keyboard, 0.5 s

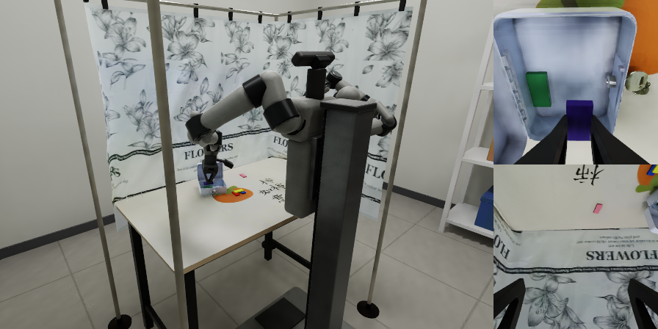R 229 269 1373, -39 83 39, -76 -5 -65, 89. L -181 558 1296, -11 99 -3, 24 0 -97, 19. Camera 618, 0 34 94, 100 0 0

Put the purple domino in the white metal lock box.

R> a2 f48 w8 k7 j7 L> a4 f18 s3 q1 x12
